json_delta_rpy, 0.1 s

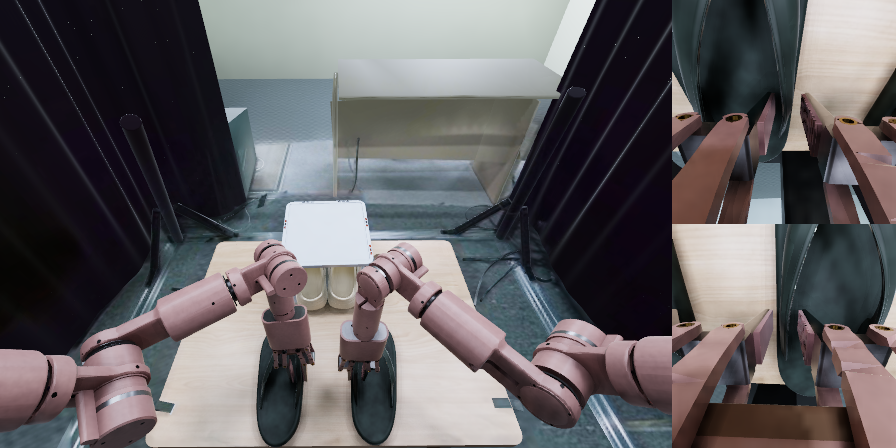R 361 -42 55, 0 3 -100, -1 -100 -3, 23. L 361 89 51, -22 -9 -97, 6 -100 8, 23. Base. Camera 58 3 789, 74 0 -68, 0 -100 0

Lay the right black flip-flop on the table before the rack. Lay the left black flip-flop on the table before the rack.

{"right": {"grip": 0.31}, "left": {"grip": 0.30}}
